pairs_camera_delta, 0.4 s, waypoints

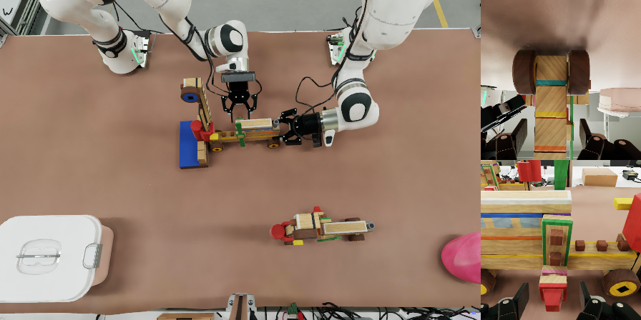R 1 -157 988, 6 98 16, -100 6 -2, 64. L 124 -112 939, -96 14 25, 5 93 -35, 64. Camera 933, -2 -35 -94

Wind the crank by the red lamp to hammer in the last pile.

R: rotation rx=+0.0 ry=+0.0 rz=-0.1 grip=+1 | L: position x=+3 y=-4 z=-5 rotation rx=+0.0 ry=-0.5 rz=-0.3
